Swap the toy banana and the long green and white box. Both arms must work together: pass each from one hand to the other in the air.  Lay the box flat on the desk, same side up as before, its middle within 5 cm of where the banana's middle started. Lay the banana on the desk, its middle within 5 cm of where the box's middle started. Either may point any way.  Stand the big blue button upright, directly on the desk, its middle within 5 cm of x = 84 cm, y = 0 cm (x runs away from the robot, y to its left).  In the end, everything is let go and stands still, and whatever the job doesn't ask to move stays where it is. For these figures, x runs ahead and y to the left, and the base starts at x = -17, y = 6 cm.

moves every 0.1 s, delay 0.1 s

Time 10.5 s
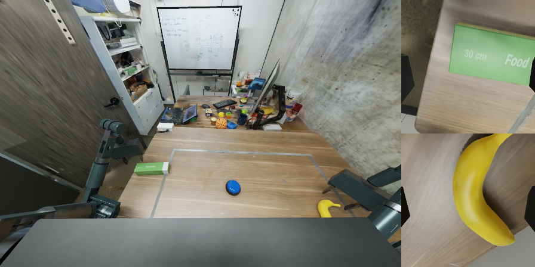C545 R666661294488599492556500417080e631638246 L397650342499600500595501531080e386632278 E500545

L508502503501483500500e495498502
L508502503500482500500e495498502
L509503502500481500500e495498502
L508503502501480500500e494498501
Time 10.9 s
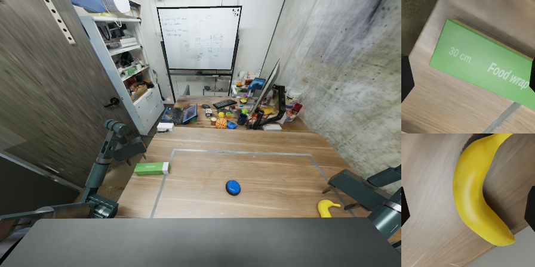C545 R666661294488599492556500417080e631638246 L401651343499600500583501556080e384631279 E500545

L509503502501480500500e494498501
L509504501500480500500e494498501
L509504500500480500500e494498501
L509504500501480500500e494498501
